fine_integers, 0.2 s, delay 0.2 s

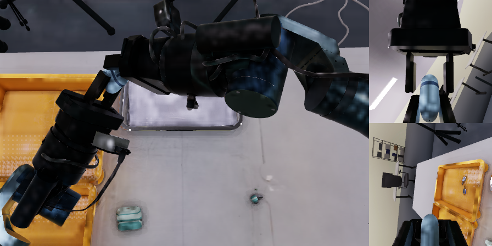R 428 92 392, 29 83 -48, 11 -53 -84, 45. L 411 118 373, 69 -55 46, 12 -54 -83, 23. Camera 131 -6 860, 39 -1 -92, -1 -100 0
42772,9204,39241,-20988,505,-3795,4461,41124,11813,37326,-8431,11576,-22698,2286

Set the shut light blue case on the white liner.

42540,9276,39046,-21016,489,-3745,4366,41124,11822,37336,-8436,11582,-22700,0
